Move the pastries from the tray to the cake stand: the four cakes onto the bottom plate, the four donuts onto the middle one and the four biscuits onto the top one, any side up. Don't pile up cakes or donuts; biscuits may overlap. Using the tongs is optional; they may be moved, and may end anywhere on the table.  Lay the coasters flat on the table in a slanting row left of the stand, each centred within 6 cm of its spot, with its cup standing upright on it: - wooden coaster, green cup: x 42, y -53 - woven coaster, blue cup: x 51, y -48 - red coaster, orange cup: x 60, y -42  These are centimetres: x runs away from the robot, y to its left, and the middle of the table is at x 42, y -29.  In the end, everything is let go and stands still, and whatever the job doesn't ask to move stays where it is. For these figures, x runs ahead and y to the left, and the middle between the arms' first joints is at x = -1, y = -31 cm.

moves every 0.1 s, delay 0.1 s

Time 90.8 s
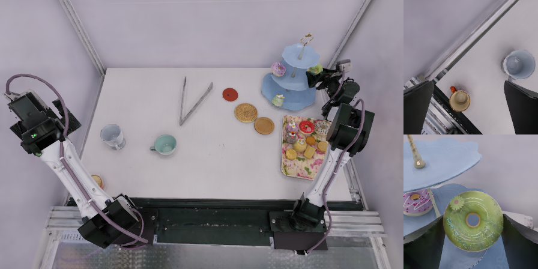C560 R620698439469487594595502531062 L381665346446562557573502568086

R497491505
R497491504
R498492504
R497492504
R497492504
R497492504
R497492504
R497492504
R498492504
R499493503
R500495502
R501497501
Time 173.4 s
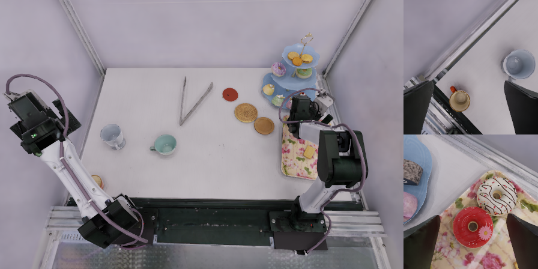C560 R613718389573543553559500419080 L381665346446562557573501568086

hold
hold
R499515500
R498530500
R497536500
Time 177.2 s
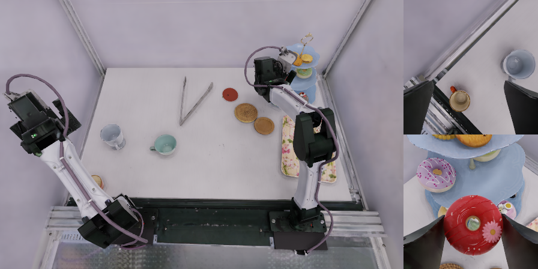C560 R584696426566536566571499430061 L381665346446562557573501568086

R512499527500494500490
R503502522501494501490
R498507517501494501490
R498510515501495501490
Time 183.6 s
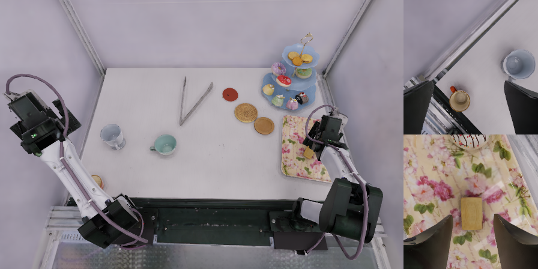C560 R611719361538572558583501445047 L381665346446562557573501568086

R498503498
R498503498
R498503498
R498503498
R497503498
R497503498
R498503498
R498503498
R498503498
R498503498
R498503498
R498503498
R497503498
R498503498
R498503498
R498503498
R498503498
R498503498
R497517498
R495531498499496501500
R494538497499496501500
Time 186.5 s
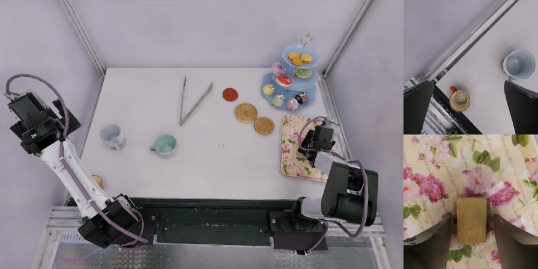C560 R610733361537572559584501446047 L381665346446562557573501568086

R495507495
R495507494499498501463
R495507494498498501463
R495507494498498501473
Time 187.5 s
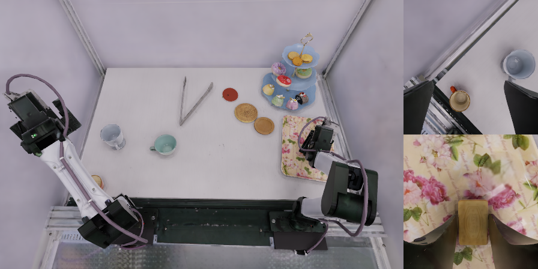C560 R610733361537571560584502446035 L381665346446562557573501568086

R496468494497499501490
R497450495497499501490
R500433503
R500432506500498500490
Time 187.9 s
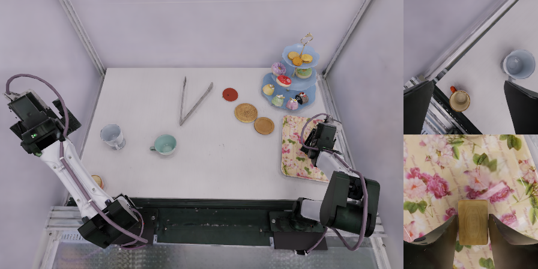C560 R610722362537570561585502447035 L381665346446562557573501568086

R498440503497496501490
R495444513497490501490
R494443524499485500490
R494444540503478499490
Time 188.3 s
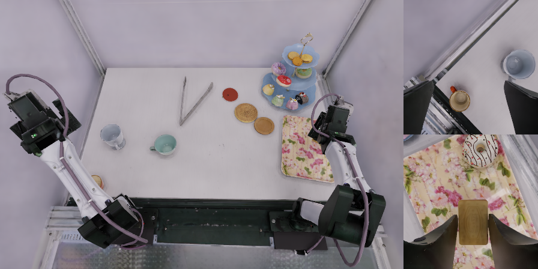C560 R610702367534568565587503452035 L381665346446562557573501568086

R494449549504474499490
R493452554505471498490
R492450557507470498490
R491447558509469498490
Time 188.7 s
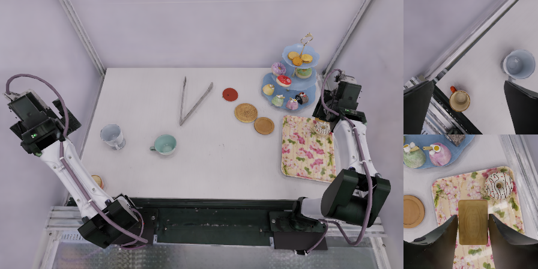C560 R610688384518565574596503474035 L381665346446562557573501568086

R490445559510468498490
R490445559510468498490
R489447558510468498490
R486459555508473498490
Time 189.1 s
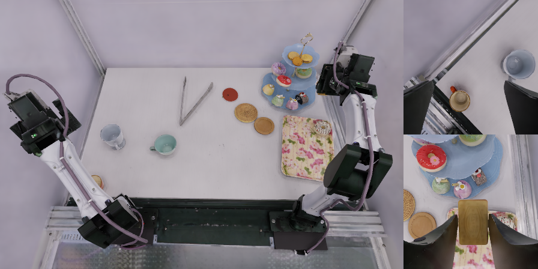C560 R610673404498556583600503501035 L381665346446562557573501568086

R484470553506478499490
R483485549503485500490
R482494549501490501490
R479498543500493501490
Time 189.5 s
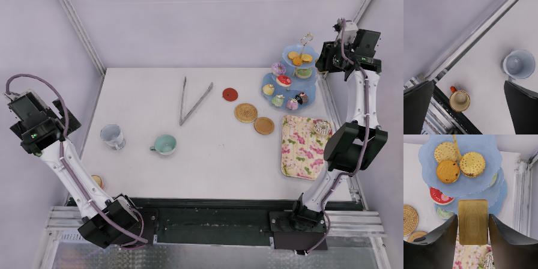C560 R610668423487552584599501515035 L381665346446562557573501568086

R480497539500495501490
R486499528500497501490
R491501520
R495508510
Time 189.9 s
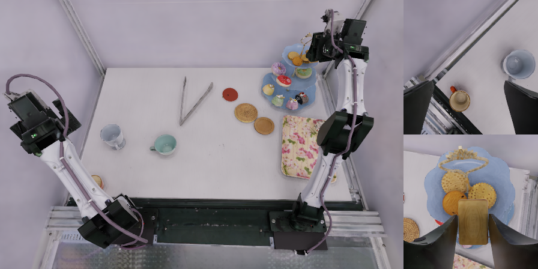C560 R605670435482552583598501521035 L381665346446562557573501568086

R496510505
R496504503
R497500502
R497489502504500499490
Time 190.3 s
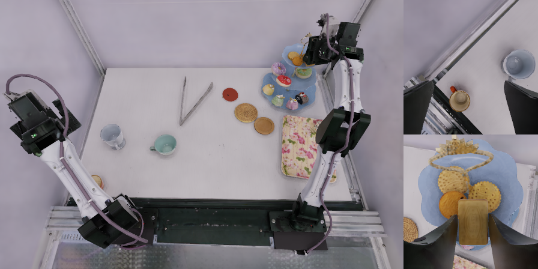C560 R605676435482556581598503520035 L381665346446562557573501568086

R497485503505500499490
R497486502504500499490
R497487501504500500490
R497487501503500500490
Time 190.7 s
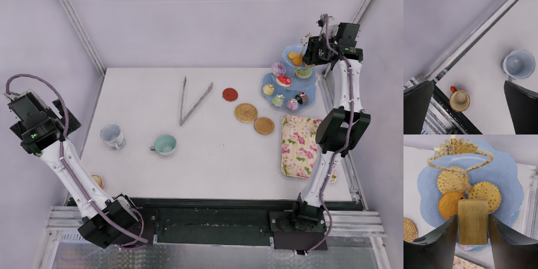C560 R605676436482555582598502520035 L381665346446562557573501568086

R497487501503500500490
R497487501503500500490
R497487501503500500490
R497487501503500500490
R497486501503500500490
R497487501503500500490
R497487501503500500490
R497488500503500500490
R497488500503500500490
R497488500503500500490
R497488501
R497488500503500500490
R498488500503500500490
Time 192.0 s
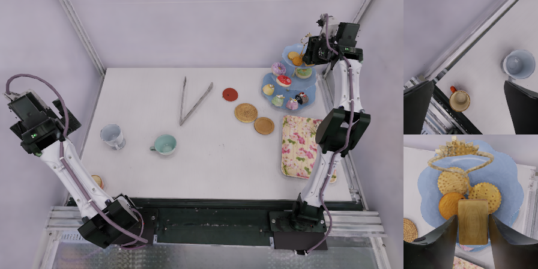C560 R605676436482555582598502520035 L381665346446562557573501568086

R498488500503501499490
R499488500503501499490
R499488500503500499490
R499488500503500500490
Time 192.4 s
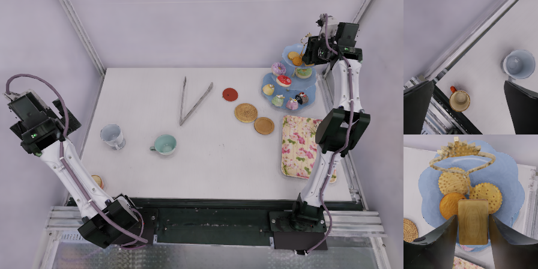C560 R604676436482555582598502520035 L381665346446562557573501568086

R499488500503500500490
R499488500503500500490
R499488500503500500514
R499488500503500500514
R499488500503500500513
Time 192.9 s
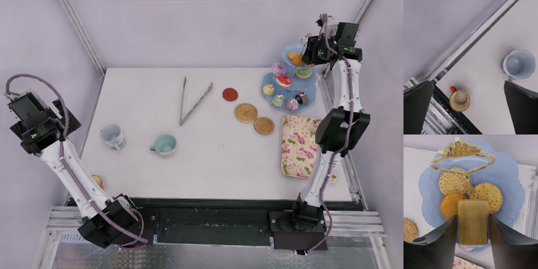C560 R604676436482555582598502520046 L381665346446562557573501568086

R499488500503500499500
R500489500503500499500
R499489500
R499489500
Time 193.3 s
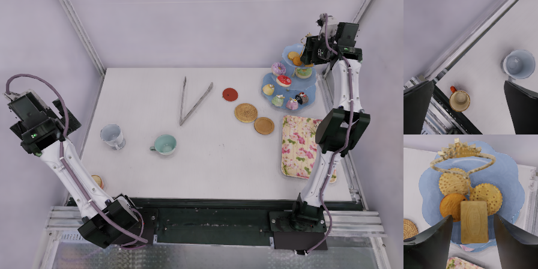C560 R604675436482554582598502520048 L381665346446562557573501568086

R499490499
R500490499
R502487488
R504484476
R507480458
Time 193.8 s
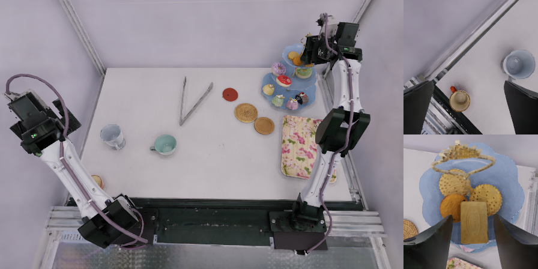C560 R604675435482554582598502520048 L381665346446562557573501568086

R511475447
R518484441502507500533
R525498439500515500533
R528524450496525502524
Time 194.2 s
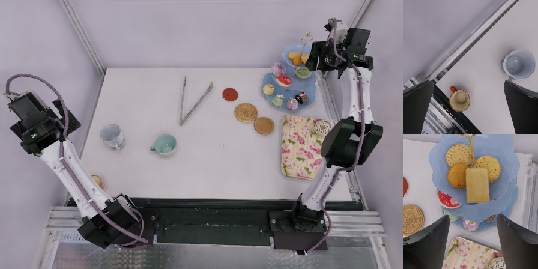C560 R607670416486554583599503515079 L381665346446562557573501568086

R531540462494535503500
R535550473493541503500
R537555475492545503500
R536552474492547502500
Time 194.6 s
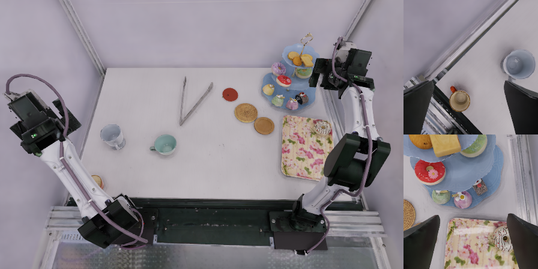C560 R613683405510561578598506482080 L381665346446562557573501568086

R536547473494548502500
R537545470494548501500
R538546468494549501500
R537550466492549501500
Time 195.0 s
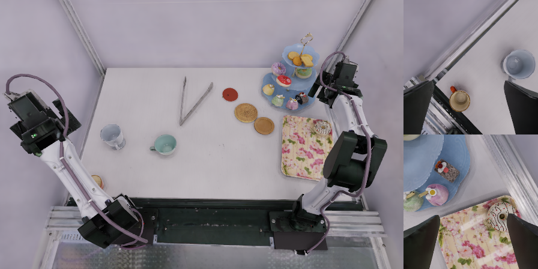C560 R621696397538568563582506443080 L381665346446562557573501568086

R535558465491549502500
R527563469490537502500
R518563471490526501500
R512545476491516499500
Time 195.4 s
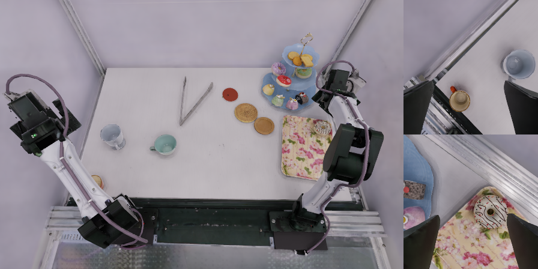C560 R627710393555572543557506418080 L381665346446562557573501568086

R510526484494510498500
R510514490496507497500
R508512491496505498500
R508513490495504498500
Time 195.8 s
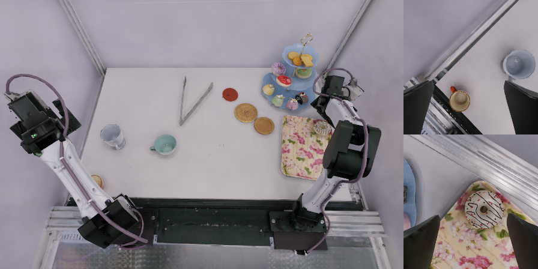C560 R627713392557572540552505415080 L381665346446562557573501568086

R507514489494504498500
R507514489494504498500
R507514488494504498500
R507514488494503498500
R507514488494503498500
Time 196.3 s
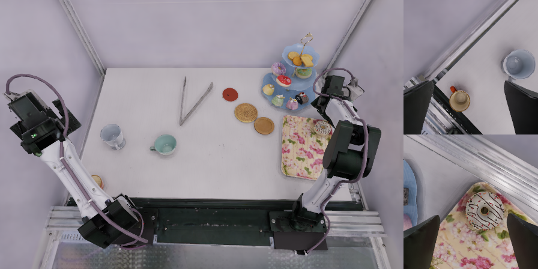C560 R628713392557571540552506415080 L381665346446562557573501568086

R506514488493503498500
R506515488493503498500
R506515487493503498500
R506515487493503498500
R506515487493503499500
R506515487493503499500
R506515487493503498500
R506515487493503498500
R506515487493503499500
R506515487493503499500
R506515487493503498500
R506515487493503498500
R506515487493503499500
R506515487493503499500
R506515487493503499500
R508528486493504498500
R511541484492505497500
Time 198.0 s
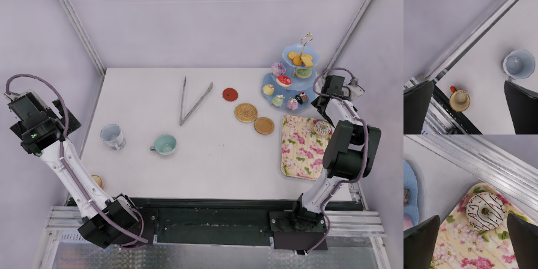C560 R628713392558571540552506415080 L381665346446562557573501568086

R511548484492504497500
R510546487494504497500
R509533492497503497500
R509523495498503497500
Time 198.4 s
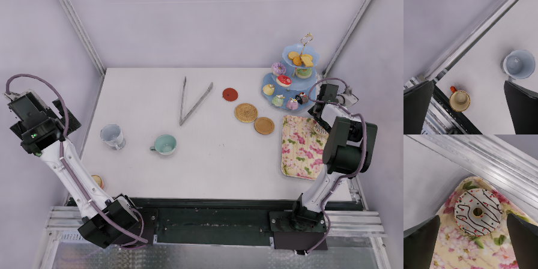C560 R628726389559573535550501414080 L381665346446562557573501568086

R509520496498502497500
R508521494497502497500
R507524491496502498500
R506525490496502498500
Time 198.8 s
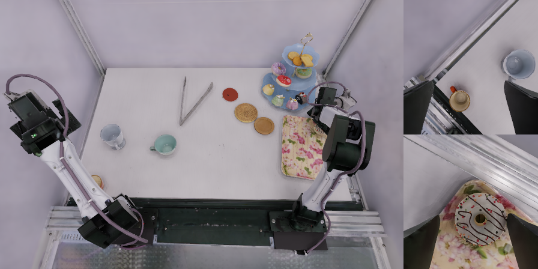C560 R629729390559572537550503413080 L381665346446562557573501568086

R505520491496502498500
R505515491496502498500
R505511492496502498463
R505511491496502498463
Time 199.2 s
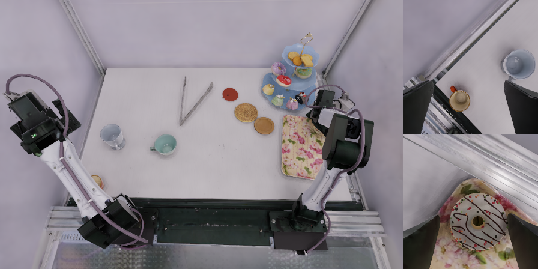C560 R629731390560571537550503413071 L381665346446562557573501568086

R505511490495502498473
R504511490495502499484
R505511490495502499484
R505511490495502499484
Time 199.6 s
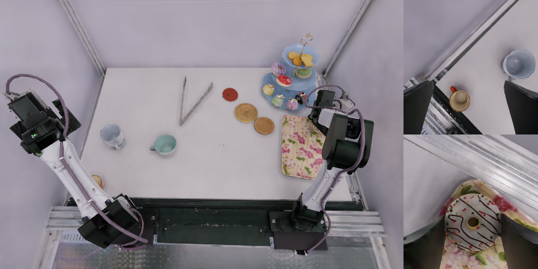C560 R629731390560571537550503413060 L381665346446562557573501568086

R504511490495502499490
R504511490495502499490
R503490491496501499490
R501469492496501500490
R499450494497497499490
R497432498500493499490
R492431503505482497490
R487442505505471497490
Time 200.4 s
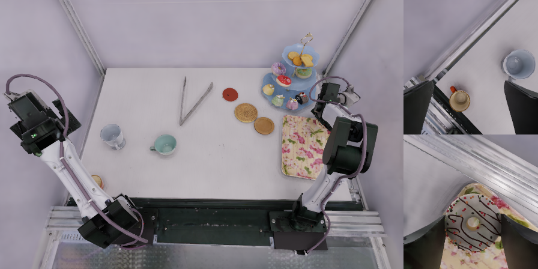C560 R629715392560569542553505415060 L381665346446562557573501568086

R482461507505463496490
R480475511506458495490
R479483513507456494490
R479481518510455493490
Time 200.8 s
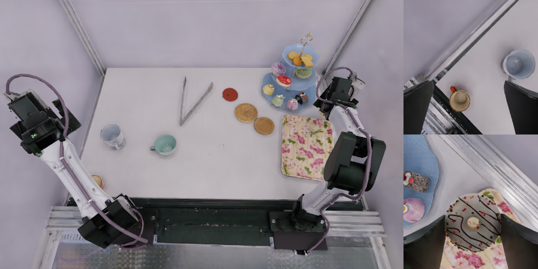C560 R625704393544564564578509438060 L381665346446562557573501568086

R477475522513454492490
R476470523515453492490
R475469523516453492490
R473469521516452492490
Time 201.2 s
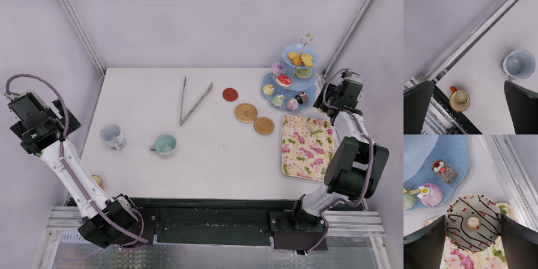C560 R621699398518554582596510472060 L381665346446562557573501568086

R470469526517452492490
R468468532518452492490
R468474546516459493490
R469484552513468495490
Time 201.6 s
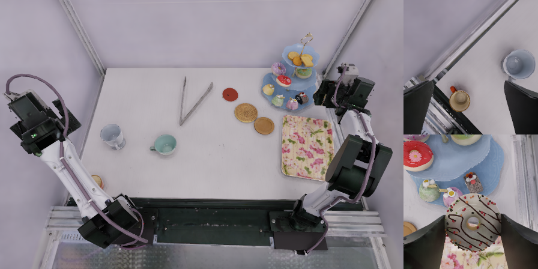C560 R616692405487542590599506511060 L381665346446562557573501568086

R471493553508478497490
R471498551505485498490
R477499544504491498490
R483501536503494498490
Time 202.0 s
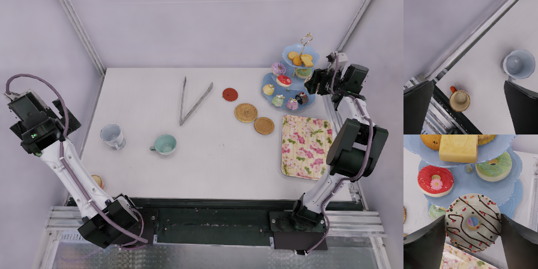C560 R609692421473538589596503528060 L381665346446562557573501568086

R490508526502497499490
R495513520
R498511513
R499505509
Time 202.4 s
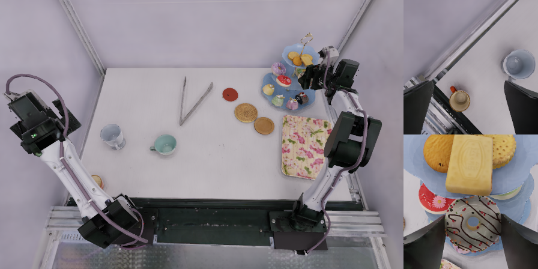C560 R607696427472538588595502530060 L381665346446562557573501568086

R499499506
R499497505
R498498505
R498498505
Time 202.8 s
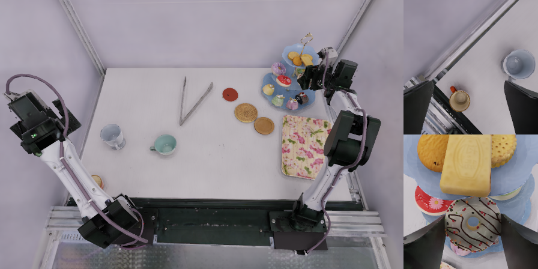C560 R607696427472538588596502529060 L381665346446562557573501568086

R498498505
R498499504
R498499504
R498499504
R498499504
R498499504
R498499504
R498500504
R498500503
R499499502
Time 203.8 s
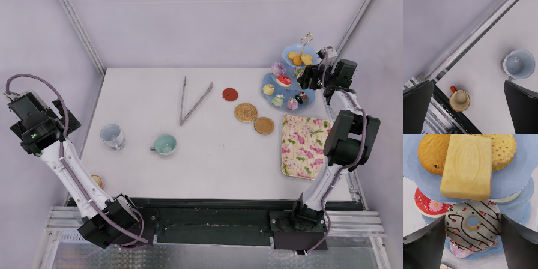C560 R607696428472537588595501530060 L381665346446562557573501568086

R499498501
R499498501
R499499501
R499498501
R499499501
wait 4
R499504501
R499509501
R499514501501499500522
R499519499500499500522
R498519497499499501519
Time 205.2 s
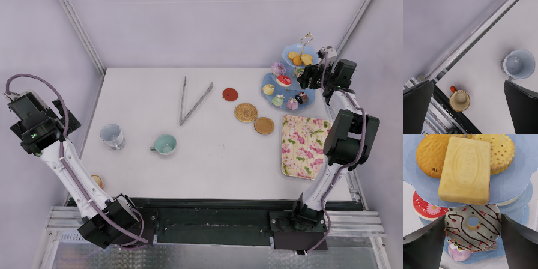C560 R608696429472535590595499530079 L381665346446562557573501568086

R498518496
R498515495
R498513495497499501500
R497513494497499501500
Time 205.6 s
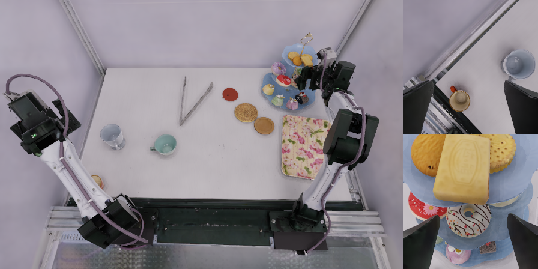C560 R608697430472534590595499530081 L381665346446562557573501568086

R497513494497499501500
R501510483497499501500
R504507471497499501500
R509502453497499501500
R513486442
